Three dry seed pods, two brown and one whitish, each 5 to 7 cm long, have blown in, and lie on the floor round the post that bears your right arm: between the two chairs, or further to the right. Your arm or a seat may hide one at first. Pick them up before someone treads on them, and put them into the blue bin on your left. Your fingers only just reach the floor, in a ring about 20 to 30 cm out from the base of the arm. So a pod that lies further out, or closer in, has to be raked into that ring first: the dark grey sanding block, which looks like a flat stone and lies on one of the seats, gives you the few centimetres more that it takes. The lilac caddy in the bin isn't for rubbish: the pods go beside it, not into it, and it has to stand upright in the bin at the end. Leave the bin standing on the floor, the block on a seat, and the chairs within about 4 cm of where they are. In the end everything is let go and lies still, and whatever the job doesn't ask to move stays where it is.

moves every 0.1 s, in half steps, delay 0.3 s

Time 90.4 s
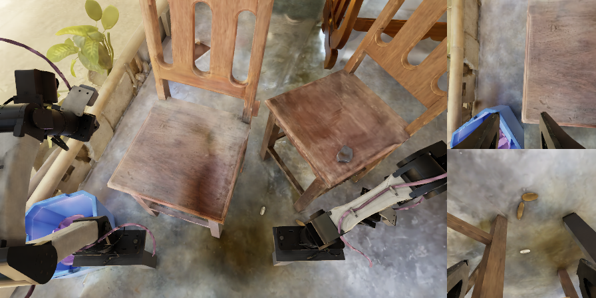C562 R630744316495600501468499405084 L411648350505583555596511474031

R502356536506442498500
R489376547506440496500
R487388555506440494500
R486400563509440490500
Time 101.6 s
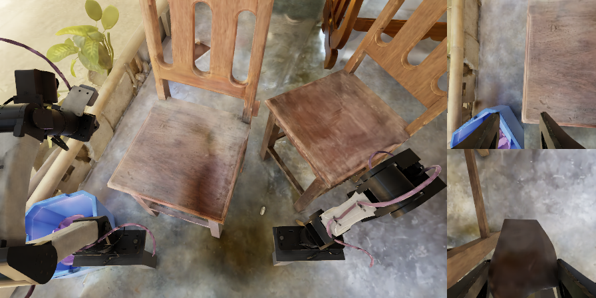C562 R623733317532592523538510408049 L411648350505583555596511474031

R489576489499516524490
R486576491501514522490
R484576493501514520490
R482578495501514518490
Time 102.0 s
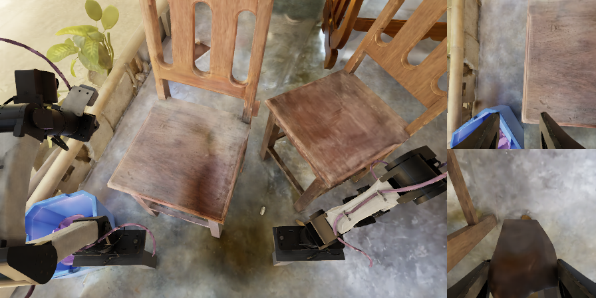C562 R620747313519597516529510405049 L411648350505583555596511474031

R480580495501512518490
R478580497501512518490
R476578497501510518490
R474578497501510516490
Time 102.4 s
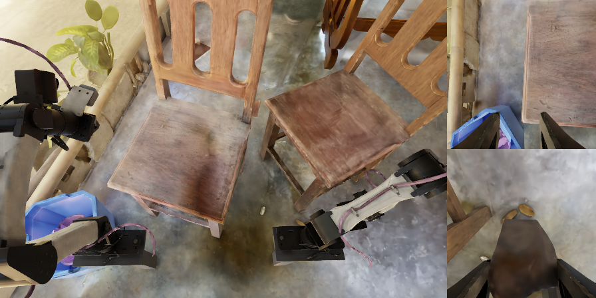C562 R617762311509599513522510403049 L411648350505583555596511474031

R468580494501510518490
R466580494499510518490
R464580496499510520490
R464580496499510520490
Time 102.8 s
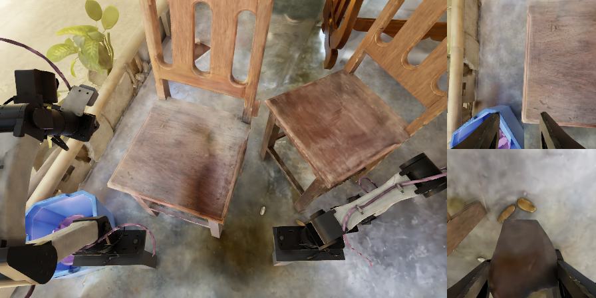C562 R615774311505599512519510402049 L411648350505583555596511474031

R458580494499510522490
R454580491497510522490
R452580491497510522490
R458552492497508520490
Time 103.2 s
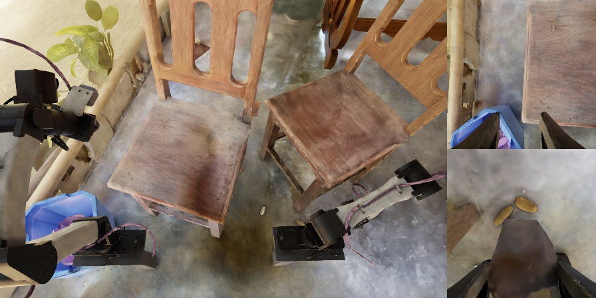C562 R613788311501599511514510402049 L411648350505583555596511474031

R458546494497506520490
R460542494497506520490
R458548494497506520490
R451532489497504522490
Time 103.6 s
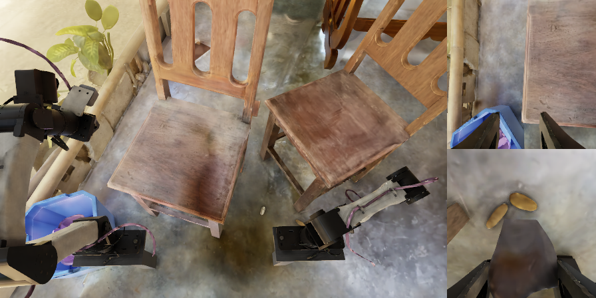C562 R610800310497600509510510401049 L411648350505583555596511474031

R449526487497504524490
R455522489497504522490
R459524490497504520490
R455520487495504520490
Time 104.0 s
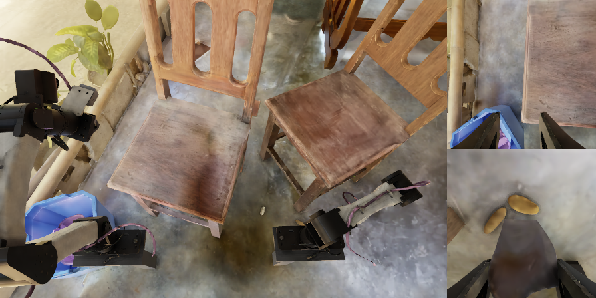C562 R609807310495599509508510401049 L411648350505583555596511474031

R453516487495502522490
R455516487495502520490
R457516490495502520490
R457516488497504520490
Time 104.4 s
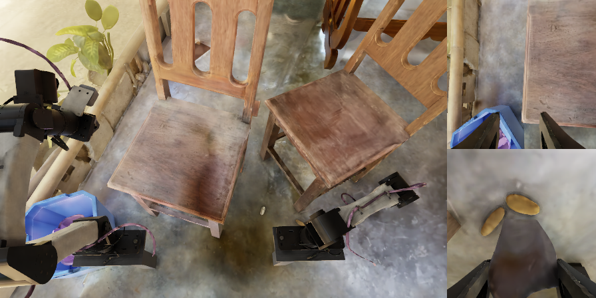C562 R609810310494599509507510401049 L411648350505583555596511474031

R457510488497502520490
R459504488497502520490
R461498488497502518490
R463498490497502518490
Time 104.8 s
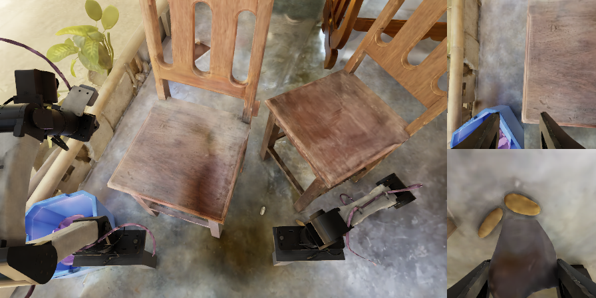C562 R608813310493599509506509401049 L411648350505583555596511474030

R463498490497502518490
R463498490497502518490
R467498490497502516490
R472498490497502512490
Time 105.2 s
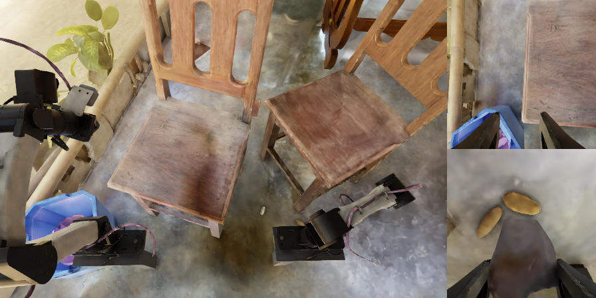C562 R607813310492599509506509401049 L411648350505583555596511474030

R480500493498502508490
R490500495
hold
hold
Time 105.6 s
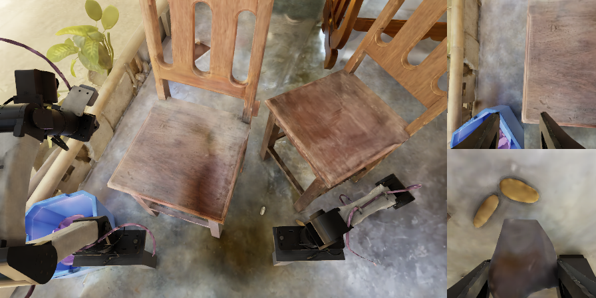C562 R604813309486599508505509401049 L411648350505583555596511474030

hold
R504500500
R504500502
R504500502
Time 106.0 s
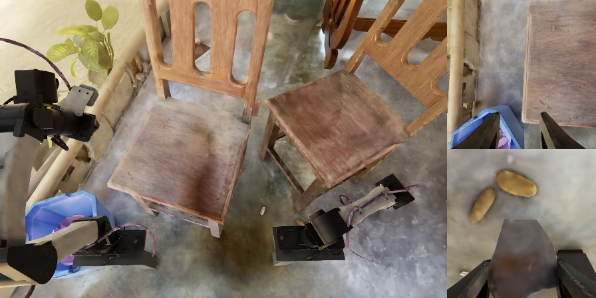C562 R603813309484599507505508400049 L411648350505583555596511474030

hold
R504500500
R504500500
R504500500
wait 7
R490504501499504510490
R480506503501510520490
R468510506502518532490
R452510503502526542490
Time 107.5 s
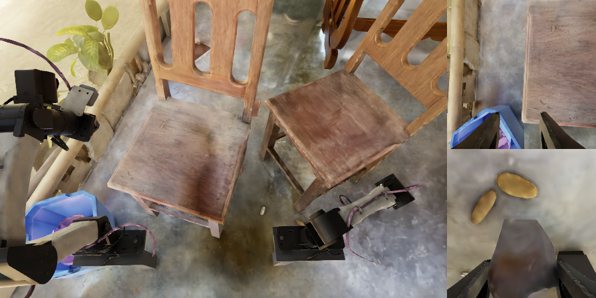C562 R603813309485599508505508400049 L411648350505583555596511474030

R444514503501532548490
R444514503499536550490
R448514507499538550490
R450510507499538550490
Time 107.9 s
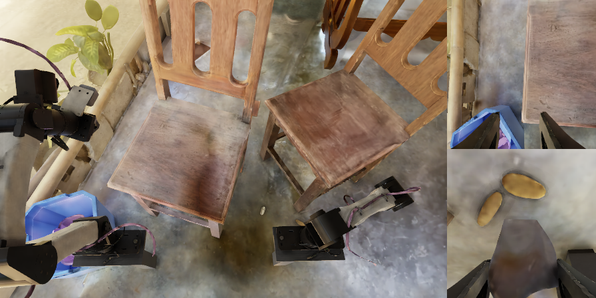C562 R604816311477597511497511401049 L411648350505583555596511474030

R462518506500534542490
R470524502498528534490
R472518498497522526490
R472514496497514522490
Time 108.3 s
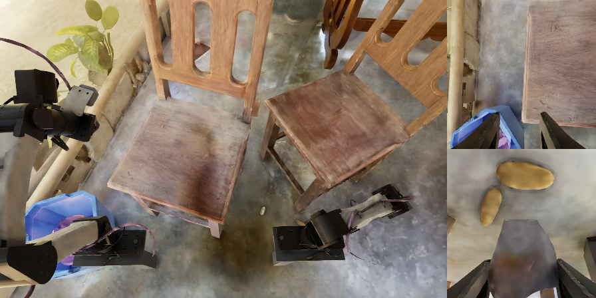C562 R603822313462591518477510403049 L411648350505583555596511474030

R474512497499510518490
R476514495499506514490
R478512495499506512490
R482510497499504510490
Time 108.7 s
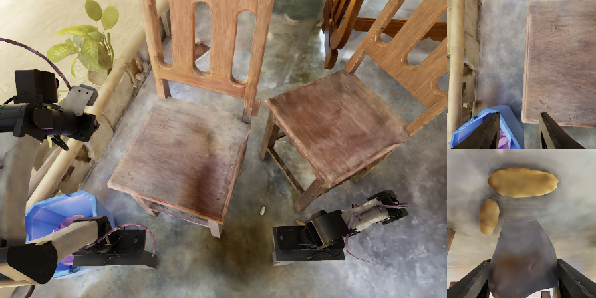C562 R603826314459589520470508405049 L411648350505583555596511474030

R482508497499504510490
R480508495499504510490
R482508495499504510490
R484504495499504510490
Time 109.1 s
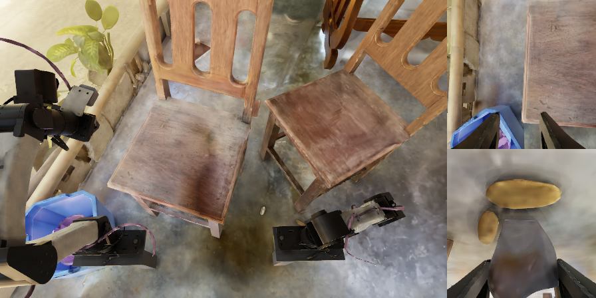C562 R603830314459589521469508405049 L411648350505583555596511474030

R482500495499504510490
R480494495499504510490
R478494495499504510490
R478494495499504510490
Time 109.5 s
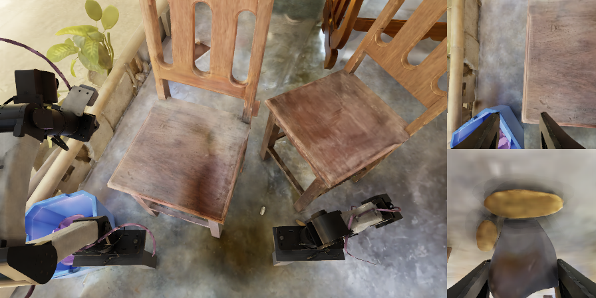C562 R604832314459589521469508405049 L411648350505583555596511474030

R480494497499504510490
R480494497499502510490
R484496497500502508490
R492498500
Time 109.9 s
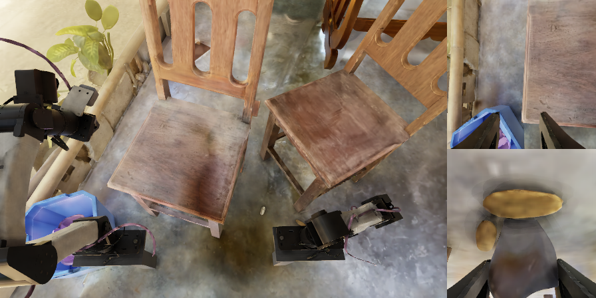C562 R603832313458588521468508406049 L411648350505583555596511474030

hold
hold
hold
hold
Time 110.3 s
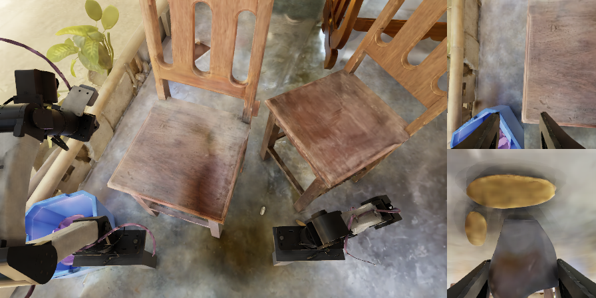C562 R600831313455587521467506406049 L411648350505583555596511474030

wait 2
R510500499
R518498495500500502490
R527498491498500502490
R529500488
R529498482496494500490
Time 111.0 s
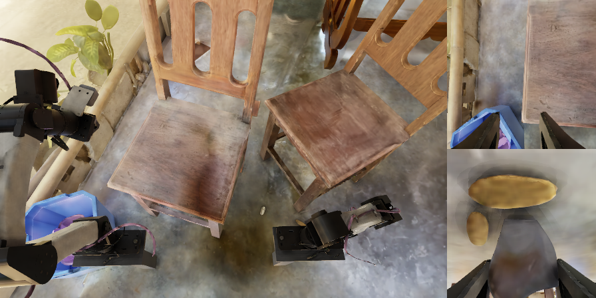C562 R601831313455587522467506406049 L411648350505583555596511474030

R529500476494492498490
R530500470494492498490
R536500468494492496490
R540502468494492494490
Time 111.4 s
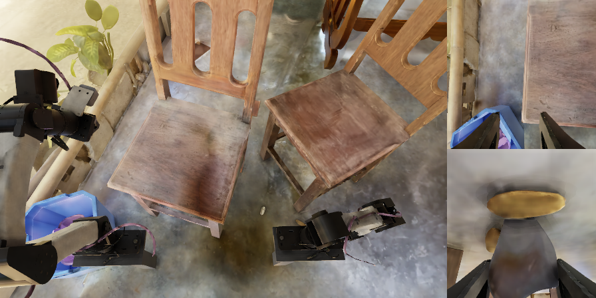C562 R608831313456587524464507407049 L411648350505583555596511474030

R538502470494492492490
R536502474496492492490
R536502474496492492490
R529502480496492492490
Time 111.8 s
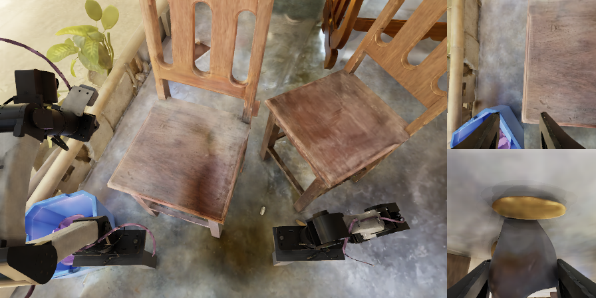C562 R615831310459588523463507407049 L411648350505583555596511474030

R519504485496492494490
R507504490496490496490
R505504490496492496490
R494494496496492498490
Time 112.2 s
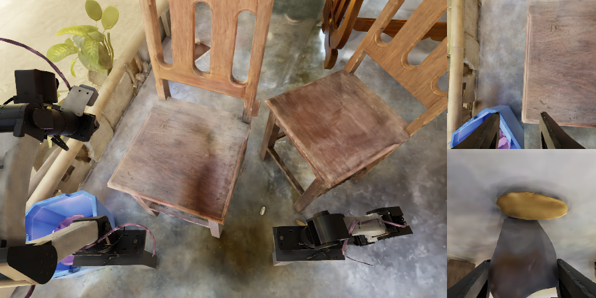C562 R619831308461589523463508407049 L411648350505583555596511474030

R484486501496492498490
R482466507496494496490
R499448512496494492490
R537456518499496486490
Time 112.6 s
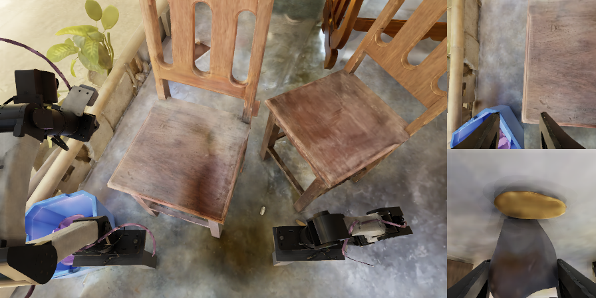C562 R618831307460589522464507407049 L411648350505583555596511474030

R565478518501498480490
R573494516501498478490
R551496511501498484490
R540494508499498488490
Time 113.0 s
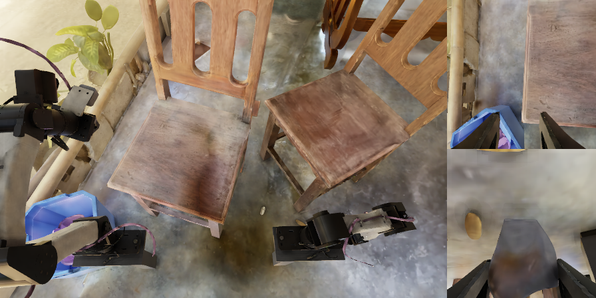C562 R608825307454587520466503406049 L411648350505583555596511474030

R538494508499498490490
R536494508499500490490
R526496505500500492490
R512498503
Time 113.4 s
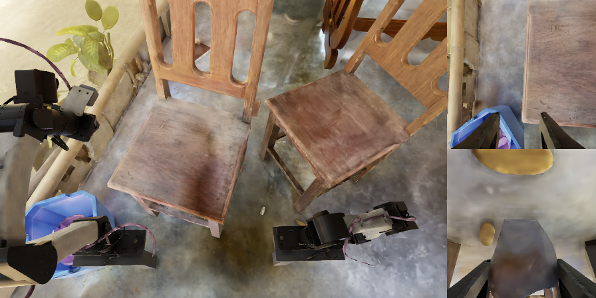C562 R612825308458589520466505406049 L411648350505583555596511474030

hold
R494500498
R492500498
R494500498
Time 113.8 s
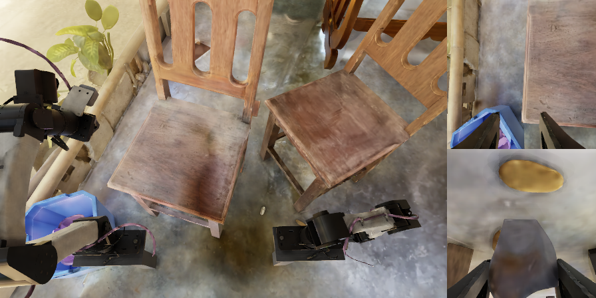C562 R617824309463591521466507406049 L411648350505583555596511474030

hold
hold
hold
hold
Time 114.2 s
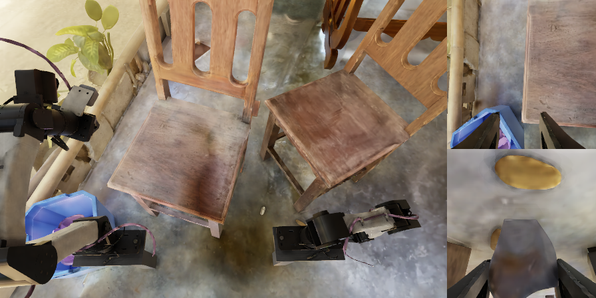C562 R616824309462590520466507406049 L411648350505583555596511474030

R491502516504506500490
R486504531508512498490
R471502550512522499490
R458500566516528501490
R450498571518534505490
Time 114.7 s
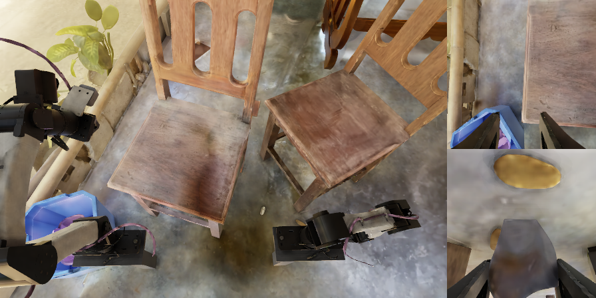C562 R616825309463590520466507406049 L411648350505583555596511474030

R454496574518536505490
R454496570518538507490
R444496563517538511490
R461498548514530509490
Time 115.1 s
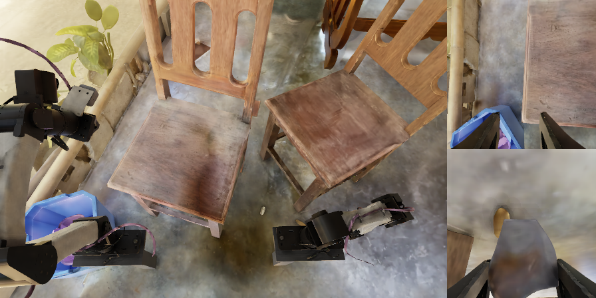C562 R607824315462589527456509410049 L411648350505583555596511474030

R460502542513526511490
R454508535511524513490
R448508527509520515490
R437514516507516518490
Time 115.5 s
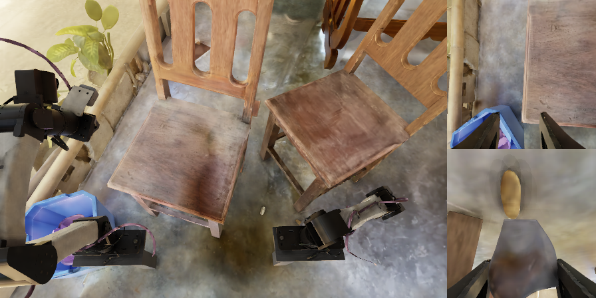C562 R600823323464586537443511419049 L411648350505583555596511474030

R439516511505514518490
R447518511503512514490
R459512510503508512490
R473514511504508508490
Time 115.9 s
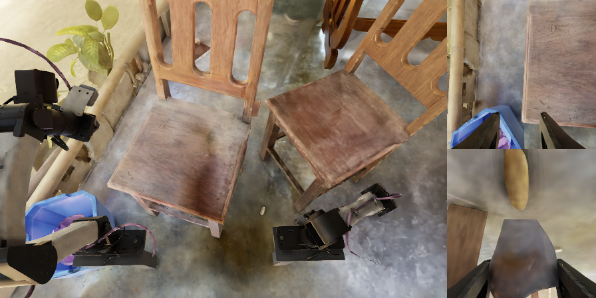C562 R597824327464584541437511423049 L411648350505583555596511474030

R481516509504506506490
R480518507502506504490
R474518505502504506490
R474518503500502506490
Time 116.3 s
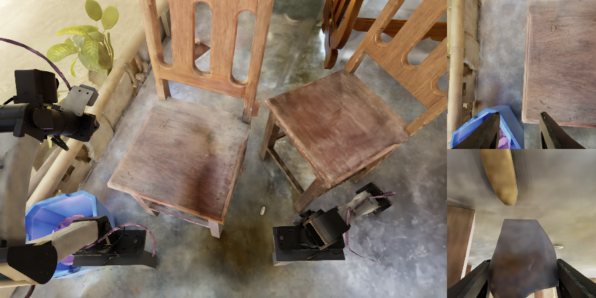C562 R594827328463583542434509425049 L411648350505583555596511474030

R478518503
R478512499
R474508495502502506490
R470506492502502506490
